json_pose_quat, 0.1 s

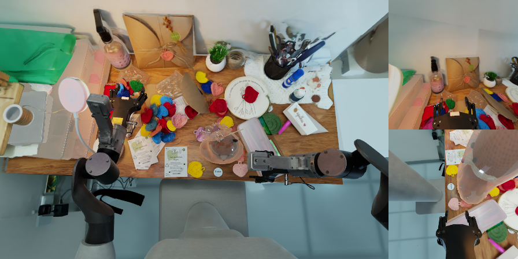R 225 -154 59, 5 50 -86, 100 -9 0, 55. L 467 220 121, 95 -15 -29, -16 -99 0, 71. Camera 193 29 756, 22 0 -98, -4 -100 -1
{"right": {"position": [0.225, -0.154, 0.059], "rotation": [0.176, -0.714, -0.650, -0.192], "gripper": 0.055}, "left": {"position": [0.467, 0.220, 0.121], "rotation": [0.047, 0.799, -0.065, 0.595], "gripper": 0.071}}

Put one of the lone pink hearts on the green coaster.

{"right": {"position": [0.224, -0.148, 0.055], "rotation": [0.173, -0.714, -0.652, -0.189], "gripper": 0.054}}
